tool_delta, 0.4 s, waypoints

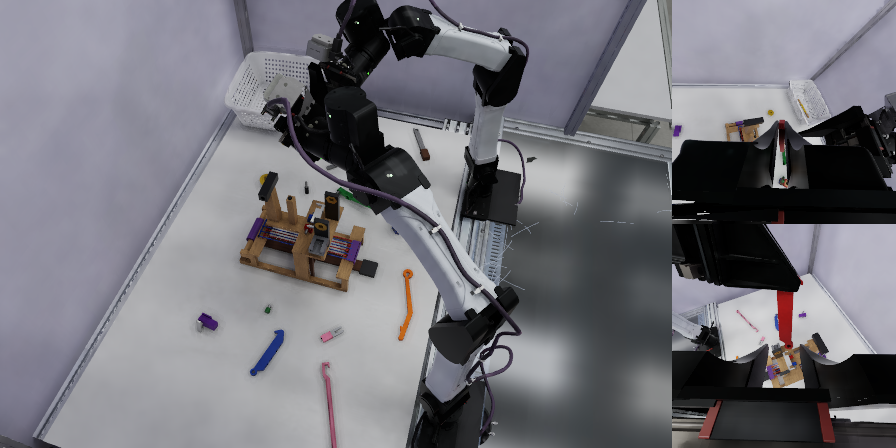R -32 659 673, -59 30 -75, -77 5 63, 43. L -83 604 624, -71 19 68, 55 -45 70, 8. Camera 1074, -1 82 57, 100 1 0

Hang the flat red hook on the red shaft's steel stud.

R486511466499496507517 L529472499504497501492
